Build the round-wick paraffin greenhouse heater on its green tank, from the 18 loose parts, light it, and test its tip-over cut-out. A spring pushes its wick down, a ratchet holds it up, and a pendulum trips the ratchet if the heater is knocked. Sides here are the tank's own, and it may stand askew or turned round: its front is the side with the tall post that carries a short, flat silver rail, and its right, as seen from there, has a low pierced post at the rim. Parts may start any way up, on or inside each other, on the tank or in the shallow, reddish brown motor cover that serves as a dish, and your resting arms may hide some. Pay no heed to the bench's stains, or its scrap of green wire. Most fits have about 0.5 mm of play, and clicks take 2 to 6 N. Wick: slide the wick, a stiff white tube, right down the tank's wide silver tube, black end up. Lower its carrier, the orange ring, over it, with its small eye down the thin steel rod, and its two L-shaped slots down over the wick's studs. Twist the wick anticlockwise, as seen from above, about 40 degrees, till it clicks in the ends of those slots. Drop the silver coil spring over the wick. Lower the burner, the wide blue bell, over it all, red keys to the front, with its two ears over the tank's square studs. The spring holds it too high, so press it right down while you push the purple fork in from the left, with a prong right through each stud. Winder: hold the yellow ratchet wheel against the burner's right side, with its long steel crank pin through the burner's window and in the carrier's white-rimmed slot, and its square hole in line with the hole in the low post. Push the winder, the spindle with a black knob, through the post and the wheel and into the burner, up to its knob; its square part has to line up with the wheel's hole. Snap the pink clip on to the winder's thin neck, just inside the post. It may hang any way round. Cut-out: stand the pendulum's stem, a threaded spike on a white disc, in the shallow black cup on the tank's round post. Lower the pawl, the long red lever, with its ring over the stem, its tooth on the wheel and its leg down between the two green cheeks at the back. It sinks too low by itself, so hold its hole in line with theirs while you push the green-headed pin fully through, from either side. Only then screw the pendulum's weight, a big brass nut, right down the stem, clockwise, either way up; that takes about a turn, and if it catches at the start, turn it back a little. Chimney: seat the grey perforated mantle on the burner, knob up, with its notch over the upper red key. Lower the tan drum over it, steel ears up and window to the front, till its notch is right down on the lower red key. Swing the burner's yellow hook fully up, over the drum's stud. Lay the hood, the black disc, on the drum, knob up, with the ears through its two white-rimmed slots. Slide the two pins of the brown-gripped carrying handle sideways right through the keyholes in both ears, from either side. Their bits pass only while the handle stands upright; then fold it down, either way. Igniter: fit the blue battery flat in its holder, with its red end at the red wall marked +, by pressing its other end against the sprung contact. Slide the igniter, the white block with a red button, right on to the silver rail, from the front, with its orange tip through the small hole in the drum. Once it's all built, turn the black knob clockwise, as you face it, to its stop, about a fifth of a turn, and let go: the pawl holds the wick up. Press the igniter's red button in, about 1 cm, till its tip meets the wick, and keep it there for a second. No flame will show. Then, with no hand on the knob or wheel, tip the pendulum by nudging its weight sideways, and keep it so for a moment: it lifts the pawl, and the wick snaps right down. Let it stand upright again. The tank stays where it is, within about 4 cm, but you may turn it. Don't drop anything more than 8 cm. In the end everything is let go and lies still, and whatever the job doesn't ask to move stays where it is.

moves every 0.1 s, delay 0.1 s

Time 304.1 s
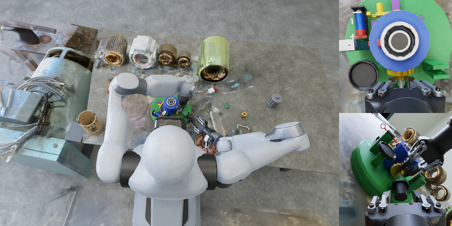C562 R543800401443531576531422555048e638705326 L529804414499600501554500584024e453691381

R503499495
R503499495
R503499496
R503499496
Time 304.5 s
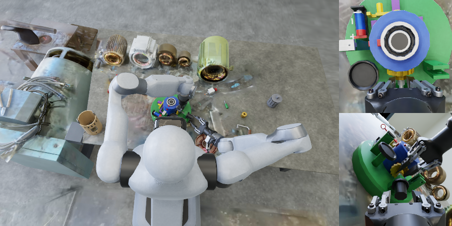C562 R544799400443531576531422555048e639705324 L529804414499600501554500584024e453691381

R503499496
R502500497
R501500498
hold
